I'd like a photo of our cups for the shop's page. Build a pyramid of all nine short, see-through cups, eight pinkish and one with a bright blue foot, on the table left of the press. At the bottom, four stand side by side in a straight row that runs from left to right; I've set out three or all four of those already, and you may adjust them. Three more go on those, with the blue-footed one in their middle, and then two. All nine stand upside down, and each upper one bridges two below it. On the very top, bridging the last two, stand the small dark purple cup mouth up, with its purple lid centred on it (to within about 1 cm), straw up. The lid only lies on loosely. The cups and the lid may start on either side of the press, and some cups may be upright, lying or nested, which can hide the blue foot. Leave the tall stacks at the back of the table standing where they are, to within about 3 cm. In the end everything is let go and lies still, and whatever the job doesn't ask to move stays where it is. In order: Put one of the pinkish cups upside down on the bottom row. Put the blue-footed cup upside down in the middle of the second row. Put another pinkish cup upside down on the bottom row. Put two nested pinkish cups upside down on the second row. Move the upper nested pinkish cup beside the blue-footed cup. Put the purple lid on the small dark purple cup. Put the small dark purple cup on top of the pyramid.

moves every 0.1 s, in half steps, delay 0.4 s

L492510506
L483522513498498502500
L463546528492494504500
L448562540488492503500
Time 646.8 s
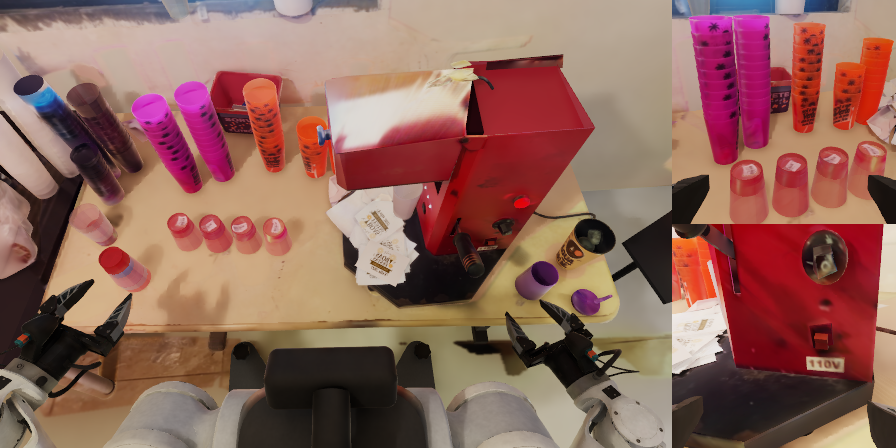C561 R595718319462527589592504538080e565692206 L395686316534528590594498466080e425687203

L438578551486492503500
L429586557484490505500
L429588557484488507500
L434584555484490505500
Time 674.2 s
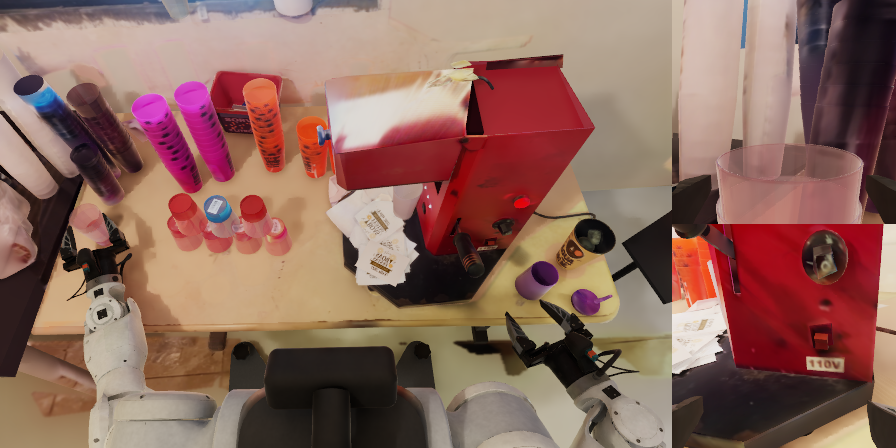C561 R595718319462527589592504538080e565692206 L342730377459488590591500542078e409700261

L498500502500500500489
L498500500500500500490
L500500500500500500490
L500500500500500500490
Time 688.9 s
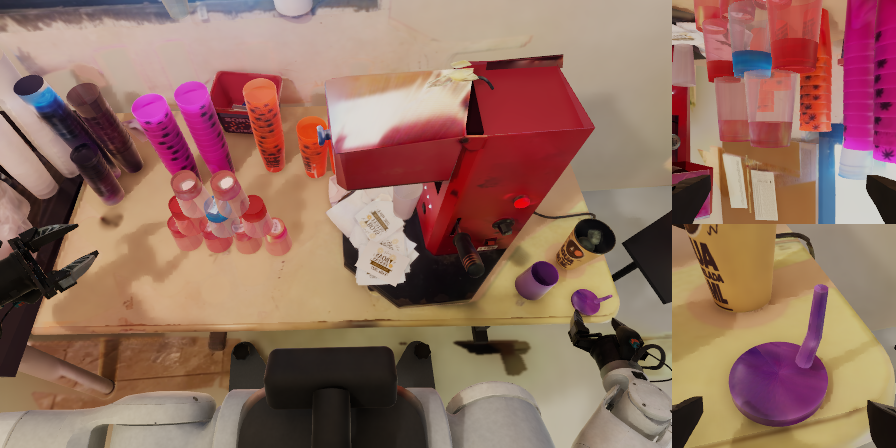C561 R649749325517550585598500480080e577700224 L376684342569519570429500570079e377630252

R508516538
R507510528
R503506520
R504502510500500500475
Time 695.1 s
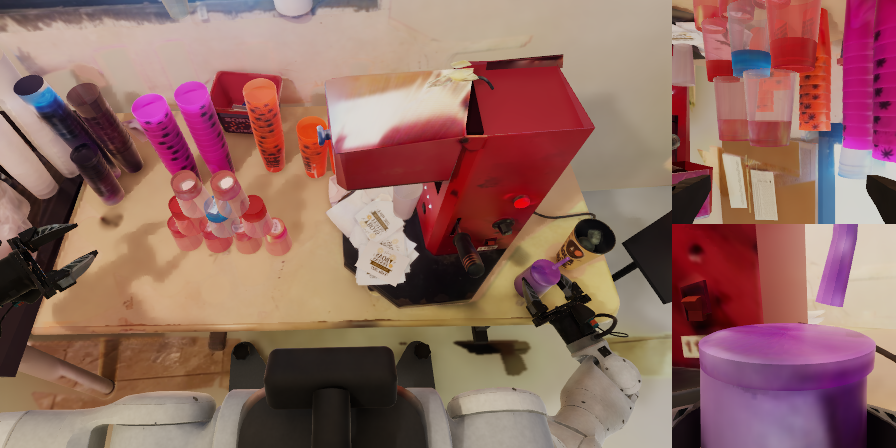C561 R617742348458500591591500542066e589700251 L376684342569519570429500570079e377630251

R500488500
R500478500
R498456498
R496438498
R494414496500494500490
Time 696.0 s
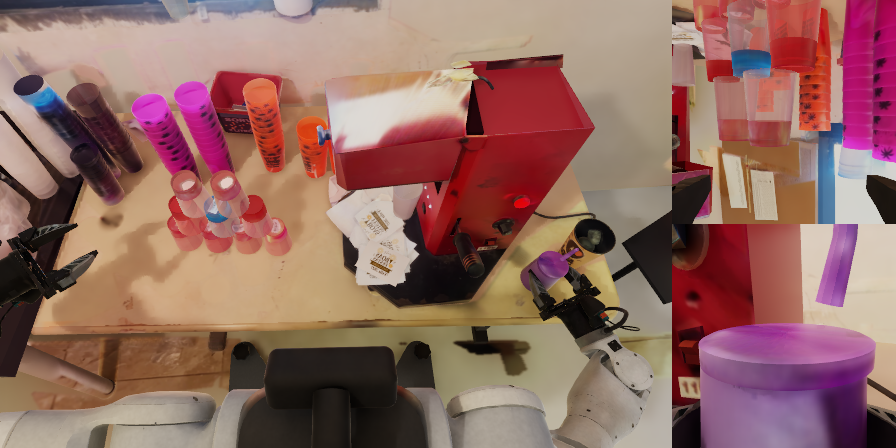C561 R617728349457500590590501543066e590698243 L376684342569519570429500570079e377630251

R474390497500486498490
R466392495500484498490
R460392494502480498490
R448398492502478498490
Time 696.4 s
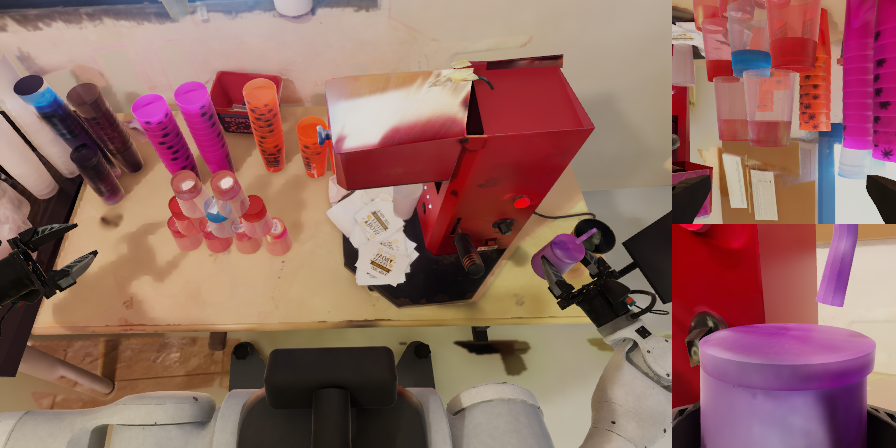C561 R614705349450500587587501550066e594692235 L376684342569519570429500570079e377630251

R444398492500478498490
R432408489500478498490
R425414487502476498490
R415424482500474498490e520472495
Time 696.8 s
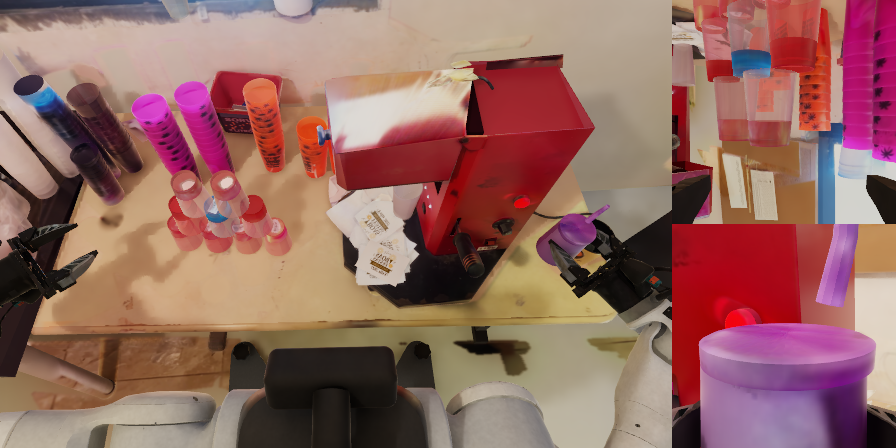C561 R606683348439499579579500561066e598687233 L376684342569519570429500570079e377630251

R411432480500476498490e518472495
R401448478500476498490
R397458477500476498490
R393466477500478500490
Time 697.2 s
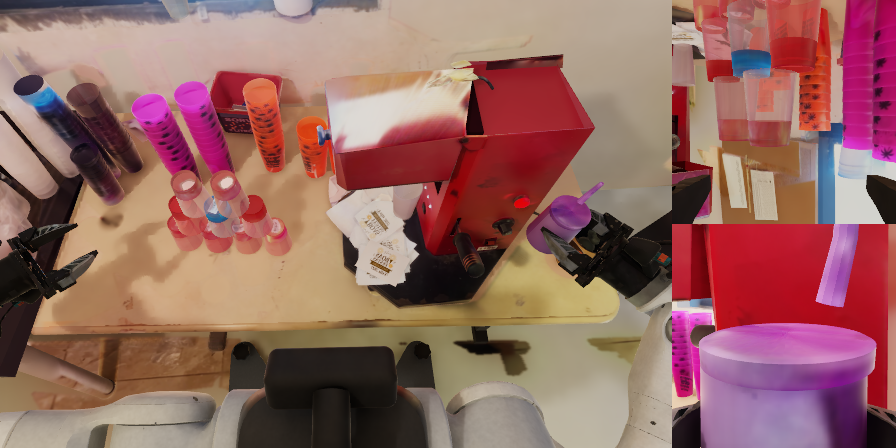C561 R591665345427499568568500573066e602683233 L376684342569519570429500570079e377630251

R387472477502480500490
R387482477502480500490
R387488475500480500490
R385494477500484500490
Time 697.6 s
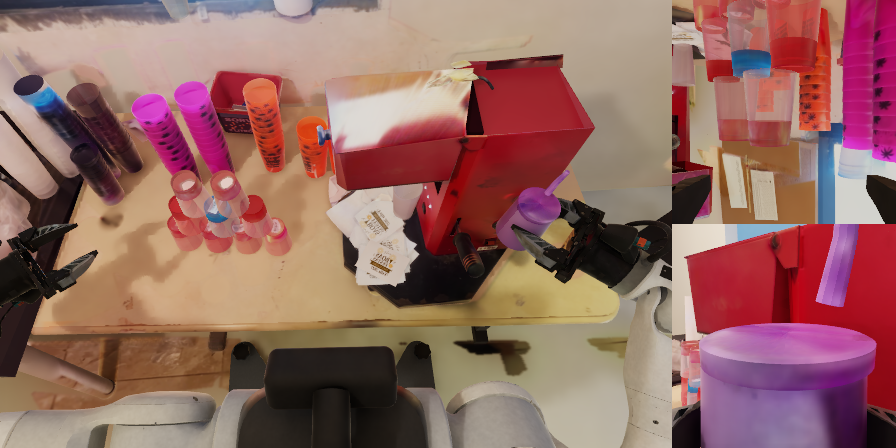C561 R570656341417500555555500583066e604681233 L376684342569519570429500570079e377630251

R383498479502484500490
R383502479502486500490
R385504481502486500490
R385508481502488500490
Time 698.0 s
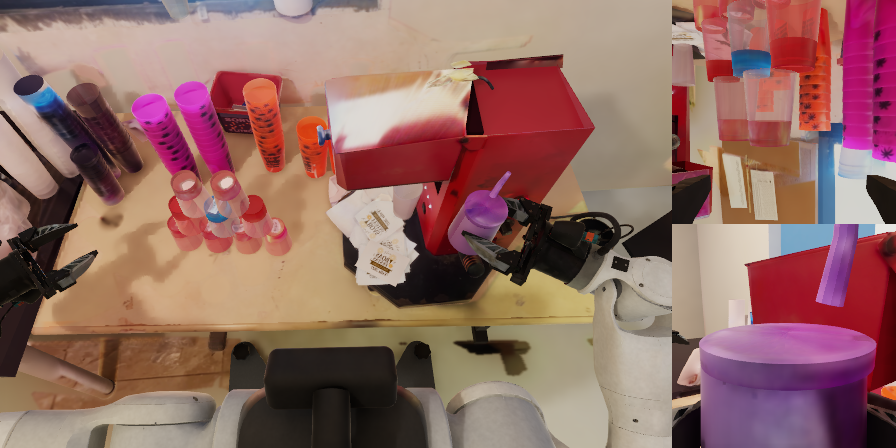C561 R550654337411500546546500589066e604681234 L376684342569519570429500570079e377630251

R385510485502490500490
R382512487502490500490
R384512489502490498490
R386510493504492498490
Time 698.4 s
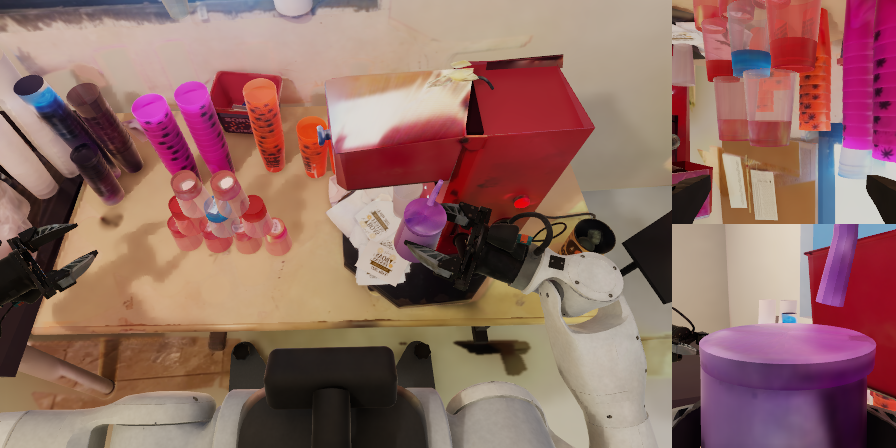C561 R524656333407500537537501593066e605682239 L376684342569519570429500570079e377630251

R386508497504496498490
R386504503
R384496507508498502490
R385492515508500504490
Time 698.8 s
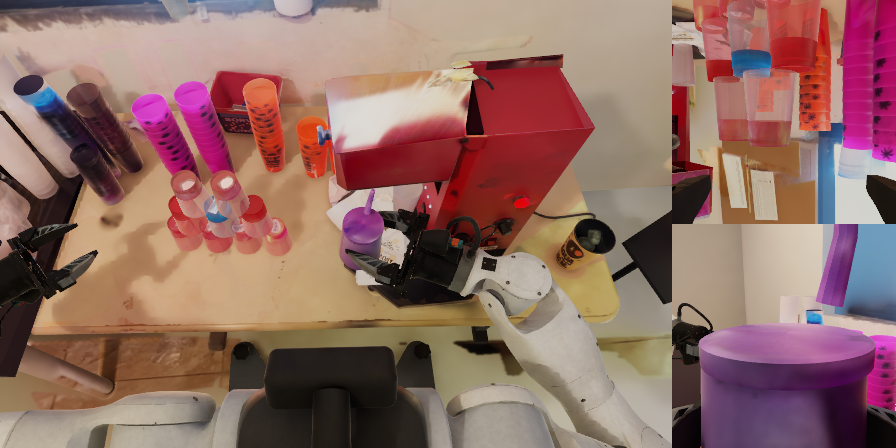C561 R500661332405501532532502595066e605683251 L376684342569519570429500570079e377630251

R383492519504502506490
R385490527504504506490
R385490531502506506490
R386488541502510504490
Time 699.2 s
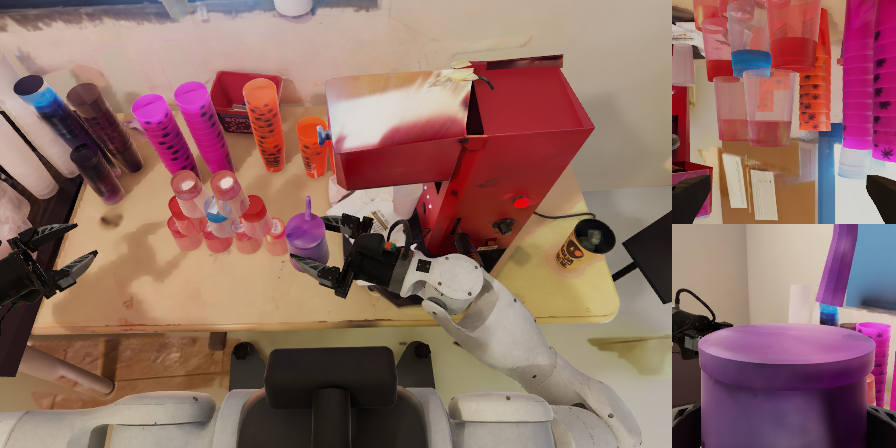C561 R480666333406503533533500595066e597691265 L376684342569519570429500570079e377630251

R388484545502510504490
R395476555502512504490
R403474564502516504490
R413468572502518504490e382494537
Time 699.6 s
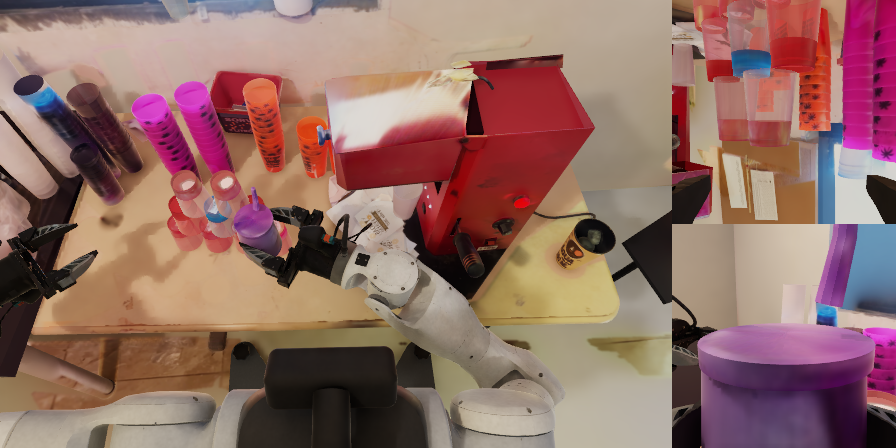C561 R454668341408502539539500592066e574701280 L376684342569519570429500570079e377630251

R420466579500520504490e386484533
R436462583500522504490
R448462584502520502490
R465478573502518502490
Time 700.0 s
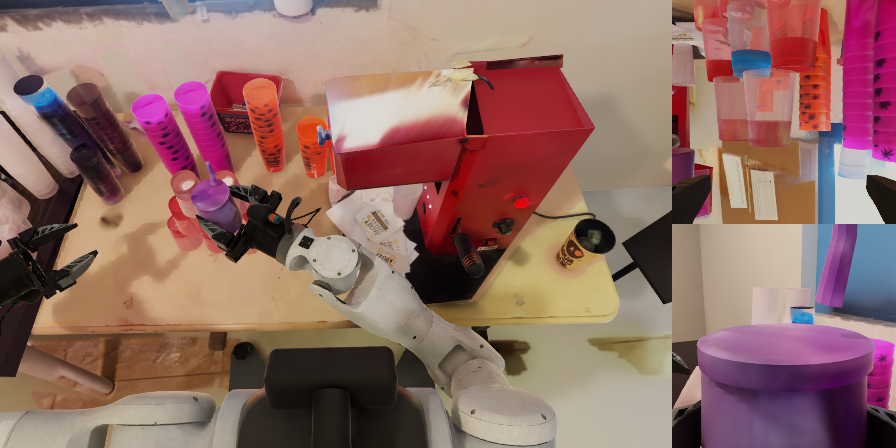C561 R436666355413501550550499587066e552702290 L376684342569519570429500570079e377630251

R479492561502514502490
R489510534500508502490
R495516516
R498512504
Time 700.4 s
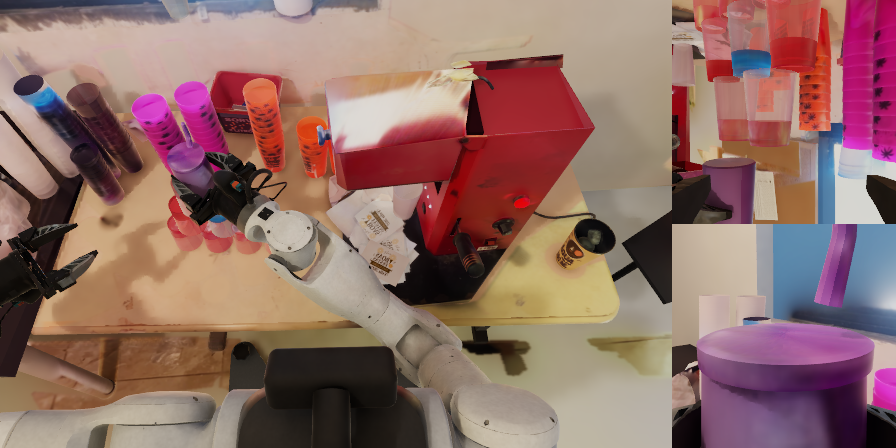C561 R427662372422500563563499578066e537699295 L376684342569519570429500570079e377630251

R498506500
hold
hold
R502508498
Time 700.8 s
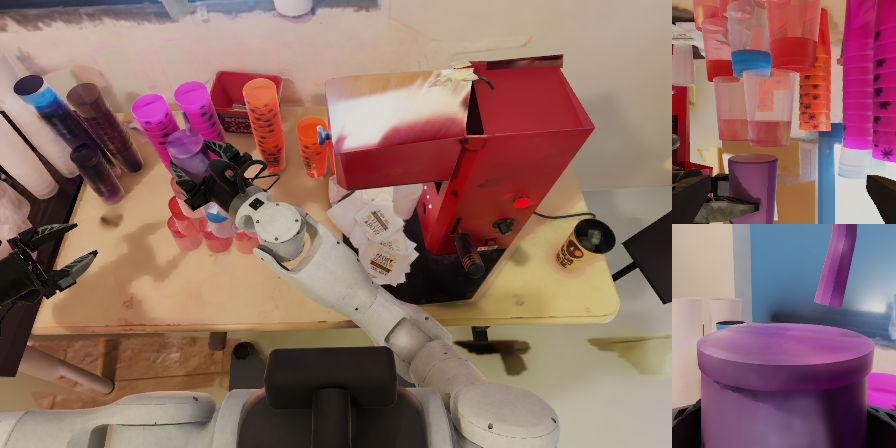C561 R425664377425500566566500575066e533697296 L376684342569519570429500570079e377630251

R504516498
R504522498
R504520498
R502516500
R502512500
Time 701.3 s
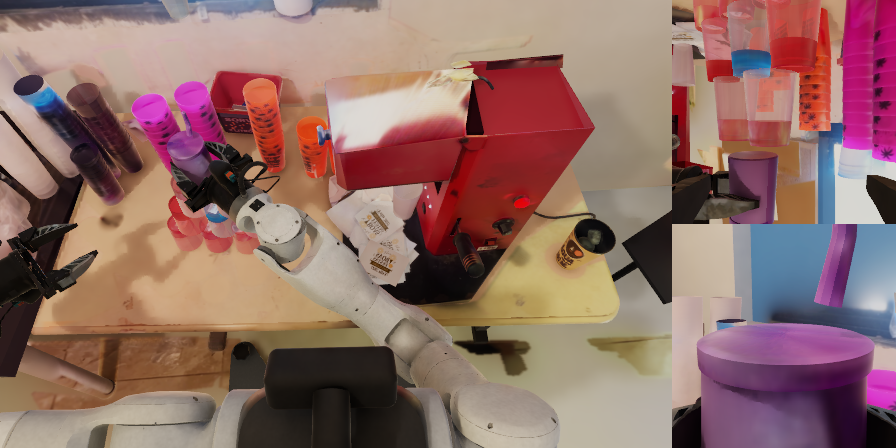C561 R426666377425500566566500575066e534698296 L376684342569519570429500570079e377630251

R500506500500500498514
R500504500500500498514
R500500500500500500510
hold
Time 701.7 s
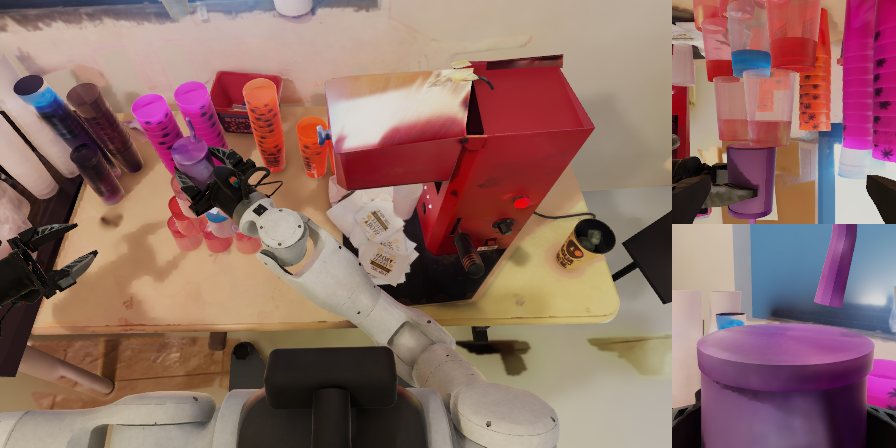C561 R426668377425500566566500575066e535699295 L376684342569519570429500570079e377630251

hold
hold
R504500494
R510500490
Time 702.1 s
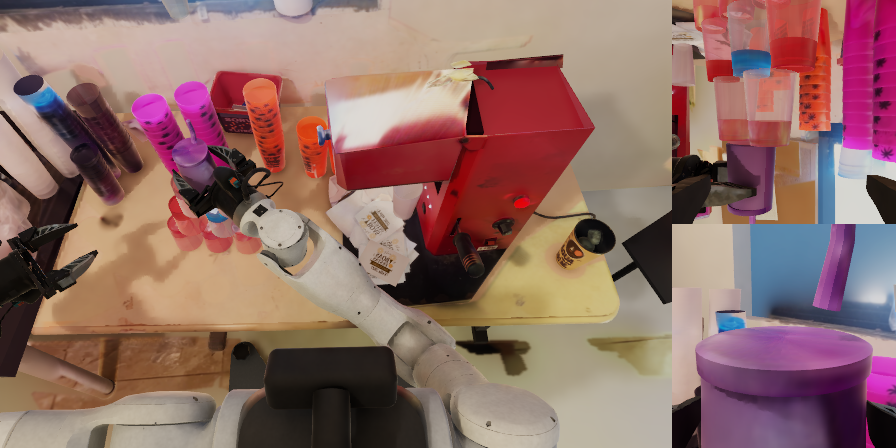C561 R426669377425500566566500575078e535699295 L376684342569519570429500570079e377630251

R523500479
R533502471
R546502458
R556504448
R563504445
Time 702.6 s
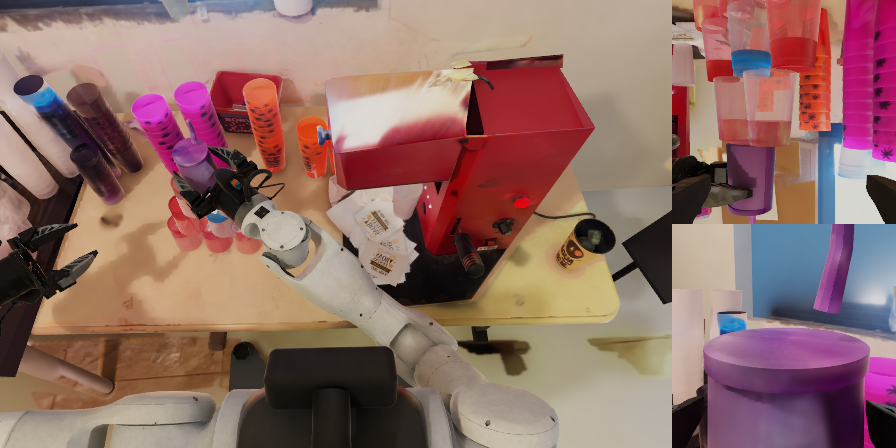C561 R428668375425500566566499575078e538700293 L376684342569519570429500570079e377630251

R562504447
R548504462
R531506475
R516504491
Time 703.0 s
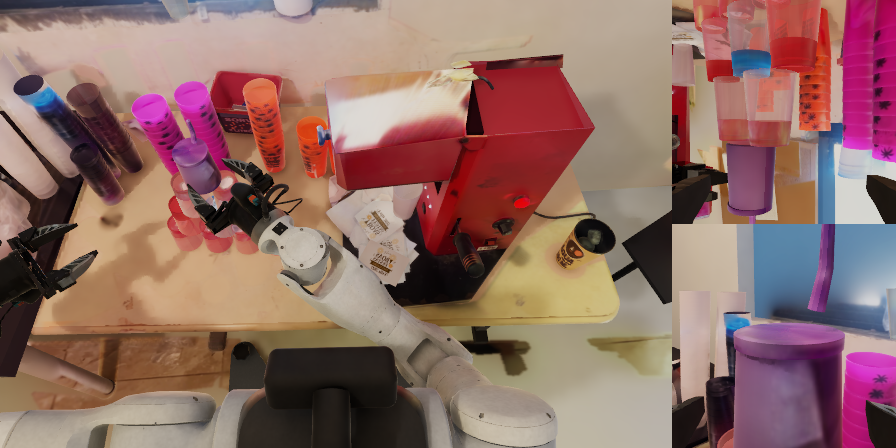C561 R437667366425500566566499575078e544704288 L376684342569519570429500570079e377630251

R508502498
hold
hold
hold
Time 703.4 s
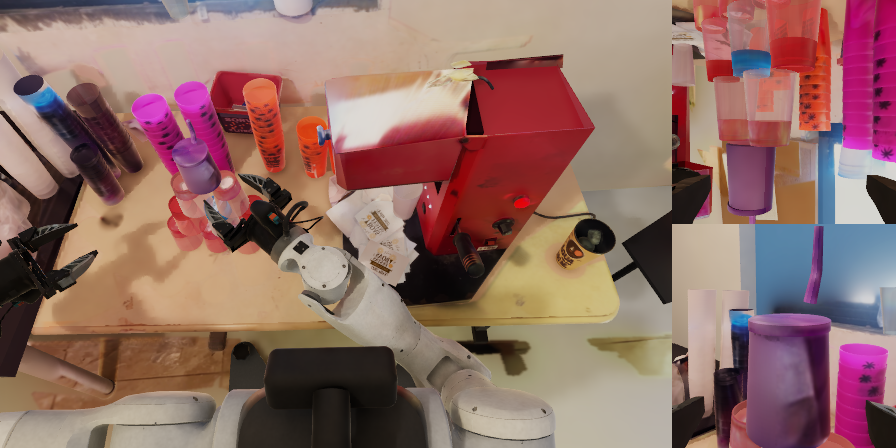C561 R445668359425500566566499575078e552707283 L376684342569519570429500570079e377630251

hold
hold
hold
hold
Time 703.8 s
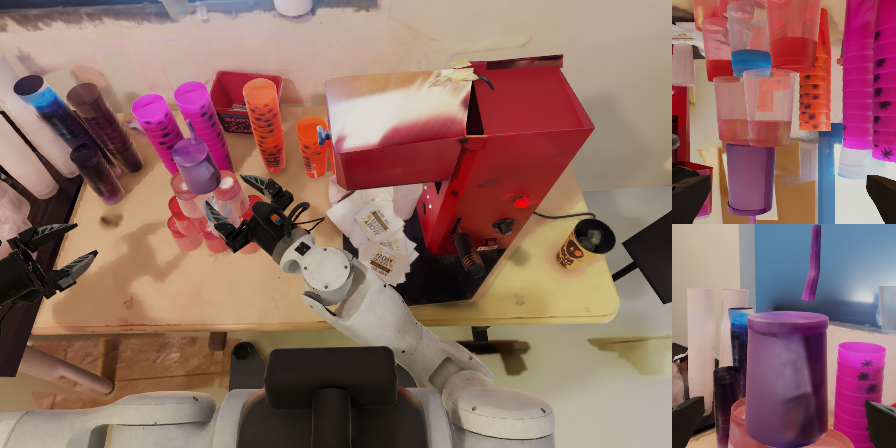C561 R445668359425500566566500575078e552707282 L376684342569519570429500570079e377630251

hold
hold
hold
hold
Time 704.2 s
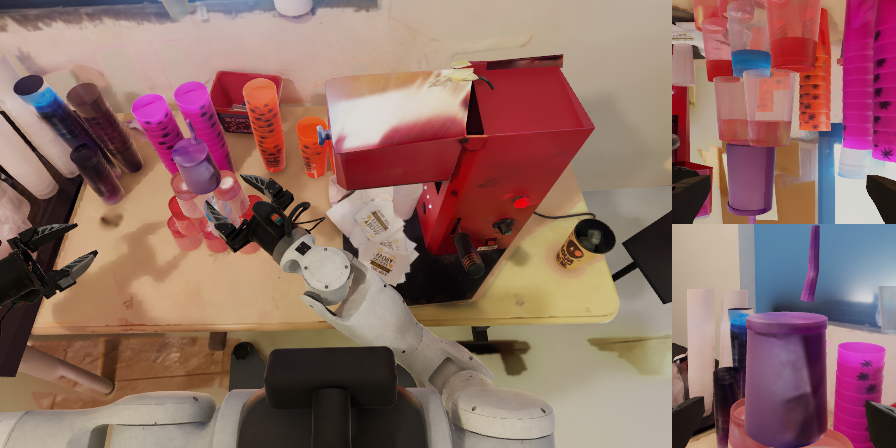C561 R445668359425500566566500575078e552707282 L376684342569519570429500570079e377630251

hold
hold
hold
hold
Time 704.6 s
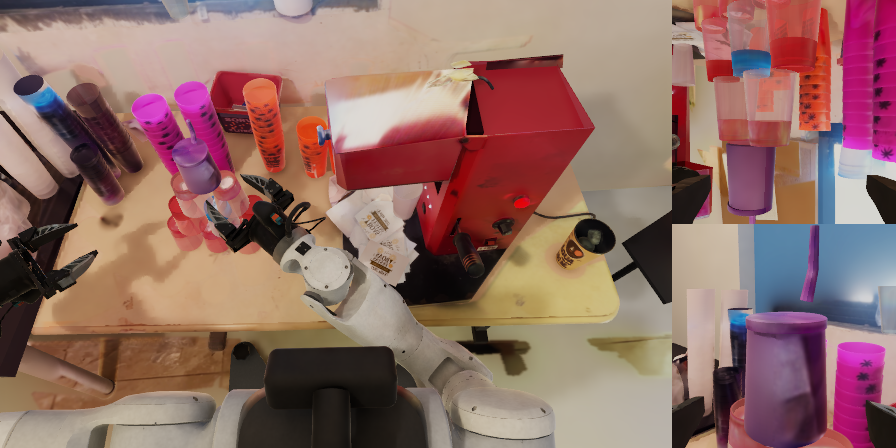C561 R446668359425500566566500575078e552707282 L376684342569519570429500570079e377630251

done
